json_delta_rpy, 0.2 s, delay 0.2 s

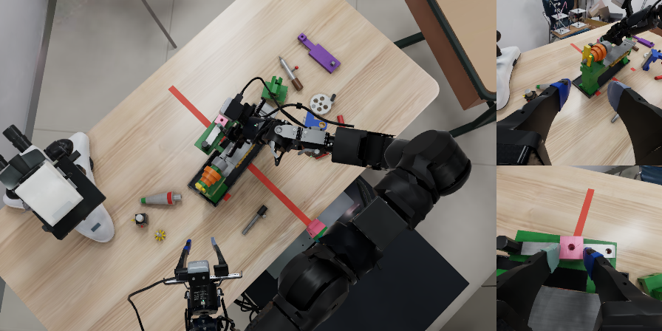R 411 -7 120, 73 21 -65, 27 -96 0, 28. L 219 238 220, 76 -61 -24, -63 -78 0, 44. Camera 67 239 1402, 17 -16 -97, -69 -72 0

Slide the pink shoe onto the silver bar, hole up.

{"right": {"position": {"x": 0.1, "y": -0.6, "z": 0.4}, "grip": 0.17}}
